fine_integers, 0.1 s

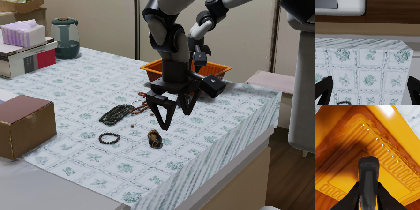R 512 -273 64, 10 -3 -99, 73 68 5, 20. L 213 271 176, -2 -1 -100, -4 100 -1, 89. Camera -327 1080 616, 54 -74 -39, -81 -59 0
51177,-27267,6405,12114,27884,95,2003,21265,27136,17559,573,-31175,196,8906

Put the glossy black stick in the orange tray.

50822,-27516,4411,12204,27872,79,0,21253,27148,17546,577,-31166,194,8876
